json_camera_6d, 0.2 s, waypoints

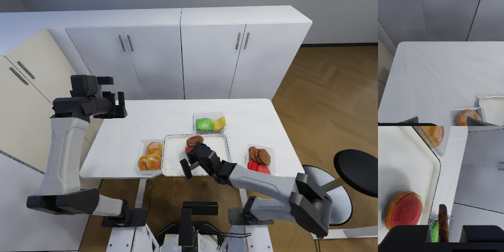R 49 91 769, -46 -33 83, -25 -85 -47, 8. L -311 -49 661, 1 -18 98, 100 -1 -2, 74. Camera 788, -2 -62 -78
{"right": {"position": [0.049, 0.091, 0.769], "rotation": [-0.854, 0.421, -0.305, -0.247, -0.845, -0.474], "gripper": 0.008}, "left": {"position": [-0.311, -0.049, 0.661], "rotation": [-0.013, -0.983, -0.182, 1.000, -0.011, -0.015], "gripper": 0.074}}

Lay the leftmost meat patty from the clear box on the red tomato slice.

{"right": {"position": [0.051, 0.101, 0.774], "rotation": [-0.848, 0.433, -0.307, -0.264, -0.846, -0.464], "gripper": 0.000}, "left": {"position": [-0.311, -0.049, 0.661], "rotation": [-0.013, -0.983, -0.181, 1.000, -0.011, -0.015], "gripper": 0.074}}
